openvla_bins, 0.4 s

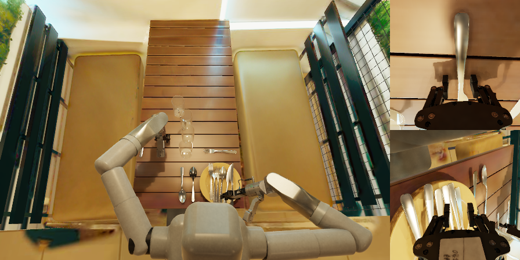R 150 335 1085, -71 39 58, -70 -40 -59, 26. L -186 65 1291, -1 39 92, -100 6 -4, 33. Camera 1231, 1 -39 -92

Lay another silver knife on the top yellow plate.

128 128 128 128 128 128 97 128 128 129 128 129 128 66
